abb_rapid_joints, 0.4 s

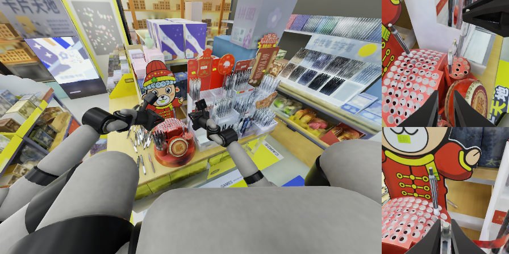R joints 7 14 -26 -124 3 30 -12, 564 48 269, 76 62 -19, 63 -77 0, 9. L joints 16 63 26 -144 52 46 -29, 490 185 303, 57 -60 -56, -73 -68 0, 14. Torso joints 709. Base. Camera 64 63 676, 71 -3 -71, -2 -100 2
T_ROB_R: MoveAbsJ [7.4,13.8,-25.8,-123.9,2.9,29.7,-12.3], vmax, fine, tool0;
T_ROB_R: g_MoveTo 8.7;
T_ROB_L: MoveAbsJ [15.9,63.5,25.8,-144.4,51.5,46.2,-29.2], vmax, fine, tool0;
T_ROB_L: g_MoveTo 13.6;
Set_torso [708.9];
Set_base [0.0,0.0,0.0];

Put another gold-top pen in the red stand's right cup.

T_ROB_R: MoveAbsJ [7.5,13.8,-26.0,-123.6,2.8,29.5,-12.4], vmax, fine, tool0;
T_ROB_R: g_MoveTo 0.0;
T_ROB_L: g_MoveTo 14.6;
